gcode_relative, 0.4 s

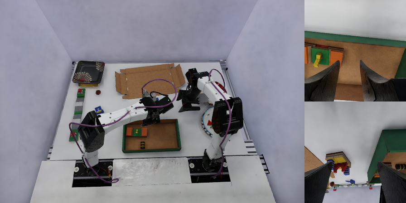R 323 -179 99, -4 16 -99, -100 -2 4, 78. L 228 -2 108, 45 7 -89, 12 -99 -2, 35. Camera -158 4 953, 51 -2 -86, -3 -100 1

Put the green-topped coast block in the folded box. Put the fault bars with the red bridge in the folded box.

T1 G91 G1 X-16.5 Y-42.3 Z0.9 A-3.5 B0.2 C-3.8 S78.2
T2 G91 G1 X41.9 Y-15.6 Z-0.4 A0.2 B-3.2 C2.2 S35.1
